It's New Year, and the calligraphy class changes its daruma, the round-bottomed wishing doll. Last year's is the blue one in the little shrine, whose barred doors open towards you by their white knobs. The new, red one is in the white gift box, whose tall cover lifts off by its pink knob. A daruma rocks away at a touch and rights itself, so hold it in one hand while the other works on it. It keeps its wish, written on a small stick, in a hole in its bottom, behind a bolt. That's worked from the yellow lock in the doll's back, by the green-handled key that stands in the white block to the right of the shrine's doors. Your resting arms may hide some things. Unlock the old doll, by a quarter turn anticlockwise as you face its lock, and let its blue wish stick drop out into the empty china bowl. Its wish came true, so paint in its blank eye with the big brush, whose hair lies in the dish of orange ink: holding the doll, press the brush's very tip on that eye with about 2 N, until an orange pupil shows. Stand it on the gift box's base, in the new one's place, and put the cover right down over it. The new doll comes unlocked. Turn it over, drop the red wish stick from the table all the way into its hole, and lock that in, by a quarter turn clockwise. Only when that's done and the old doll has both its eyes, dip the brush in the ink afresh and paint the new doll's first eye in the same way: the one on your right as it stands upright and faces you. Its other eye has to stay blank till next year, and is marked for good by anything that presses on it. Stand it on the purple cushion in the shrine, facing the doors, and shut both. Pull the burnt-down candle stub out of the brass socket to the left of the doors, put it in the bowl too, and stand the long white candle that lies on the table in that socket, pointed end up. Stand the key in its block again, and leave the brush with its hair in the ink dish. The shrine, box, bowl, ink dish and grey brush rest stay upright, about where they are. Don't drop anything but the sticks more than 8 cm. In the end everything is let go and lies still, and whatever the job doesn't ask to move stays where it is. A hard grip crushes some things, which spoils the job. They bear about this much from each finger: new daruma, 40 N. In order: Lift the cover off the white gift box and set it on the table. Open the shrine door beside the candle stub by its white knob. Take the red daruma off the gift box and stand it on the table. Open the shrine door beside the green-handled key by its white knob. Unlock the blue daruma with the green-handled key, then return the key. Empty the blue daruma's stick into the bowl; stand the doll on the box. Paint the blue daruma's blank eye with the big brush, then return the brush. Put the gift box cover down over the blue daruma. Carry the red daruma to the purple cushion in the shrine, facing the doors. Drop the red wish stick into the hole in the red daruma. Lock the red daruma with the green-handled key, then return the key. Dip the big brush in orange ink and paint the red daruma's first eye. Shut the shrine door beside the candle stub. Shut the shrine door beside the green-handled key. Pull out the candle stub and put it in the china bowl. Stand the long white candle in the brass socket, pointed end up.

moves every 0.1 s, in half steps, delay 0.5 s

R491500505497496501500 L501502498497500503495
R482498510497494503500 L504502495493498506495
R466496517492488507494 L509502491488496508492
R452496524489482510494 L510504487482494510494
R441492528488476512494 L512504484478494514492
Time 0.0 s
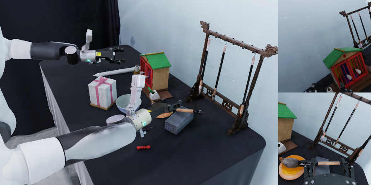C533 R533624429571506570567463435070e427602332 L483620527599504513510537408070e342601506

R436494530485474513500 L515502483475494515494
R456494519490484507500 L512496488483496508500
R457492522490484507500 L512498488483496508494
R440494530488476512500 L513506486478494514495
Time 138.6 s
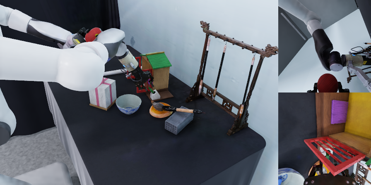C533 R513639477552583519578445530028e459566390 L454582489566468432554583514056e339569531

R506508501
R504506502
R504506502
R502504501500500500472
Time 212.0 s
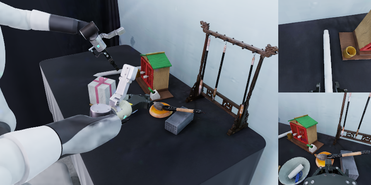C533 R510619431556521580582499443000e438575312 L471649546548587514534497406043e364573528

L509512500
L509512500
L510510498
L507504499500500500469
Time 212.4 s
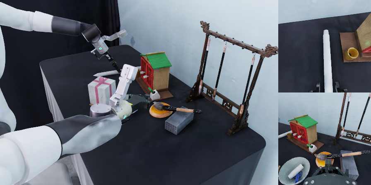C533 R510619431556521580582499443000e438575312 L473652546548587514534497406043e367574526

L503502497500500500469
L503500499501500498479
L501500498501500498489
L500500496500500500489
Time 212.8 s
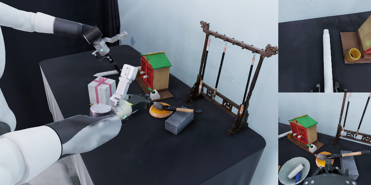C533 R510619431556521580582499443000e438575312 L474654547548587514534497406043e369574525

L501500498500500500489
hold
hold
hold
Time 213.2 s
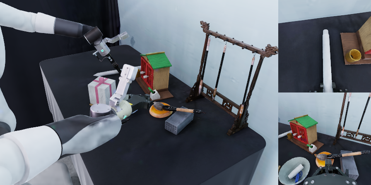C533 R510619431556521580582499443000e438575312 L475655546548586515534497406023e370575525

hold
L500492500
L500484500
L500462500
L501442503503502499490
L500424504509508500490
L494416504513510500490
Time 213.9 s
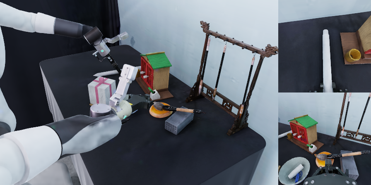C533 R510619431556521580582499443000e438575312 L475654546548586515534497406023e369574525

L492414503519516498490
L488418503523522497490
L483424503527524499490
L484428501529524500490
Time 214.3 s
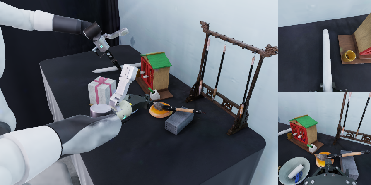C533 R510619431556521580582499443000e438575312 L474645546547587516532500405023e366571527

L485432500529524500490
L486434502527524499490
L488444503527526499490e473452516
L491452505529526500490e476454513
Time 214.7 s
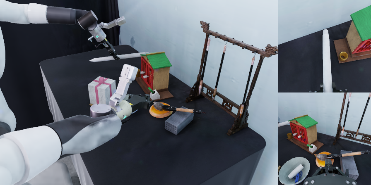C533 R510619431556521580582499443000e438575312 L472631546550584521520512403023e362566531

L494460508529524500490
L499468506527524499490
L499474506529526500490
L500476504529526500490
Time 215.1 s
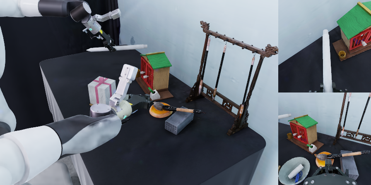C533 R510619431556521580582499443000e438575312 L469617546556578528500534406023e355558534

L499476506527524499490
L499476506526524501490
L497476505526524501490
L500474504527524499490
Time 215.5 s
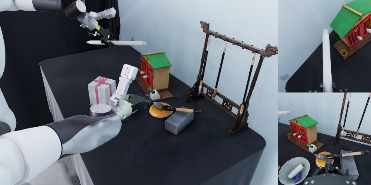C533 R510619431556521580582499443000e438575312 L468611547561572533485551415023e352552536

L499476506527524499490
L499476506529526500490
L497478505528524502490
L497478505526524501490
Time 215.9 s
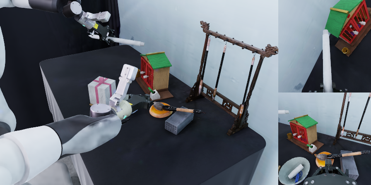C533 R510619431556521580582499443000e438575312 L469606548567566534470567432023e348548537

L499476506527524499490
L498476508527524499490
L499478506526524501490
L499478506526524501490
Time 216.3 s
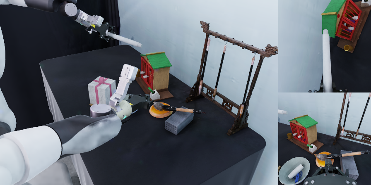C533 R510619431556521580582499443000e438575312 L469601548574559534459579454023e344545537

L502482505527524499490
L503486508529522500490
L506492505528522502490
L508494502526524501490
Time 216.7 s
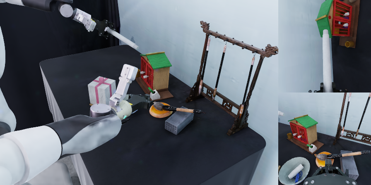C533 R510619431556521580582499443000e438575312 L469596549580552530451586482023e340543537

L510496502526524501490
L509496504528522502490
L510496502528522502490
L512496499528524502490
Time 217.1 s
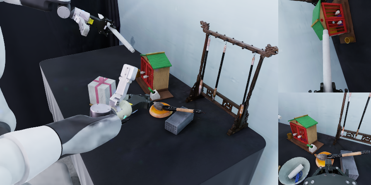C533 R510619431556521580582499443000e438575312 L470594548585547524450586510023e338542536

L513496500526524501490
L513496500526524501490
L512496499528524502490
L511496501529524500490
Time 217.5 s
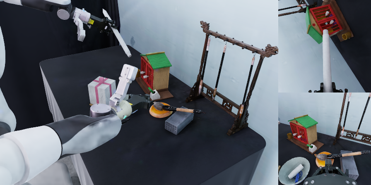C533 R510619431556521580582499443000e438575312 L472593548588544518452582533023e338542536

L513496500527524499490
L511498501526524501490
L512496499528524502490
L513494500528524502490
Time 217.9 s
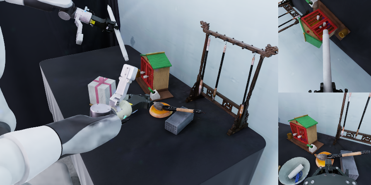C533 R510619431556521580582499443000e438575312 L474593547590542509461570560023e340541537

L514494498526524501490
L516494499526524501490
L523498493529524500490
L531498490529524500490
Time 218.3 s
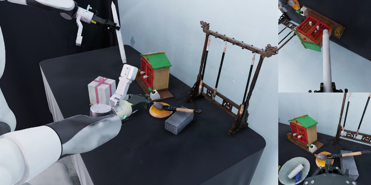C533 R510619431556521580582499443000e438575312 L476593547591542502472558577023e342541537

L541500482526526501490
L550500477524526500490
L555502470527526499490e562506493
L555502472525524498490e560508490
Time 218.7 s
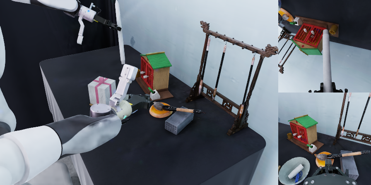C533 R510619431556521580582499443000e438575312 L479593546590544493489538592023e347539537

L535504481513516500490
L528504487511512501490
L529506489513512500490
L529506485512514499490
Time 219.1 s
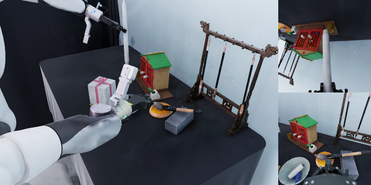C533 R510619431556521580582499443000e438575312 L489593541587546485508518598023e357539536

L521506488509510500490
L516506494506506501490
L514506493506506501490
L513508495506506501490
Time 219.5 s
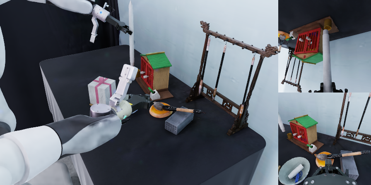C533 R510619431556521580582499443000e438575312 L496594538585548480519508598023e365539535

L512508492504506500490
L509506495
L503506497
L503510499503502499490
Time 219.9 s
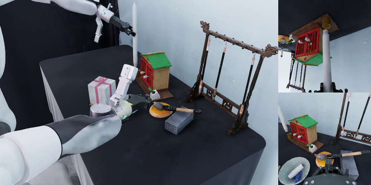C533 R510619431556521580582499443000e438575312 L499596536584550477524503597023e370539533

L503508499
L501504498
hold
hold
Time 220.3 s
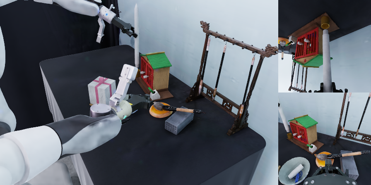C533 R510619431556521580582499443000e438575312 L501597535583550476527501596023e373540532

L500502500
L500506500
L501512498
L501516498
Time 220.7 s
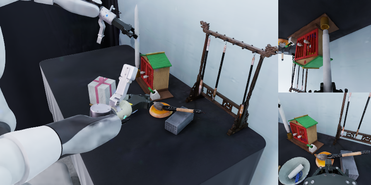C533 R510619431556521580582499443000e438575312 L501598535583550476528500596023e373540532

L498514499
L500512500
L500514500
L500512500
L499514502
L501514503
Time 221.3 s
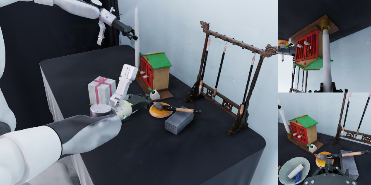C533 R510619431556521580582499443000e438575312 L501600534583550476528500596023e374541532

L500514500
L501512498
L500514500
L500512500
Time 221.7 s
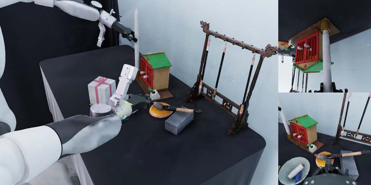C533 R510619431556521580582499443000e438575312 L501602534583550476528500596023e374542532

L500514500
L500514500
L500514500
L500512500
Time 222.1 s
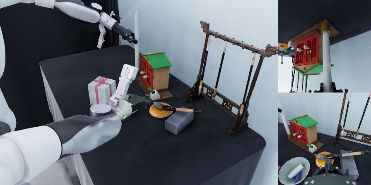C533 R510619431556521580582499443000e438575312 L501605534583550476528500596023e375543531

L500514500
L500514500
L500514500
L500514500
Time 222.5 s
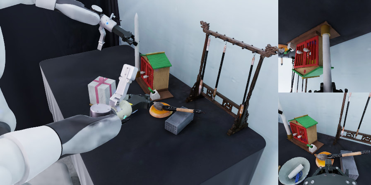C533 R510619431556521580582499443000e438575312 L501608534583550476528500596023e375545531

L500512500
L500510500
L500514500
L498512499
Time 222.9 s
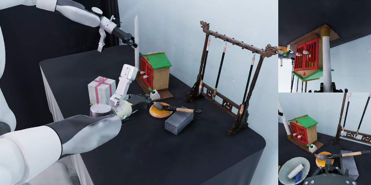C533 R510619431556521580582499443000e438575312 L501610534583550476528500596023e376546531

L496512500
L496512500
L496512500
L496512500
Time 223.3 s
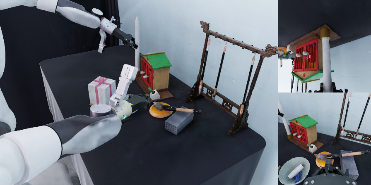C533 R510619431556521580582499443000e438575312 L501611534584549476528499596023e377547530

L496512500
L496512500
L496512500
L496512500500500504523
L496512500500500504523
L496508500500500500517
L500500500
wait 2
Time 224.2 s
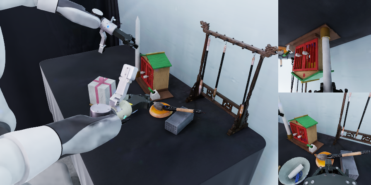C533 R510619431556521580582499443000e438575312 L501612534583550476528500596028e377547530

hold
hold
hold
L493494501
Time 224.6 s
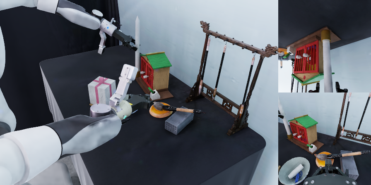C533 R510619431556521580582499443000e438575312 L501613534583550476528500596044e377547530

L487490505
L473482512
L461478513
L453474516
L456474515
L460476515
L478486510
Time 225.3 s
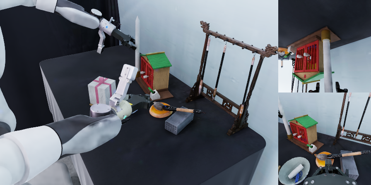C533 R510619431556521580582499443000e438575312 L499611535583550476528500596045e374546531

L481488507
L481490502
L480490506
L482492505
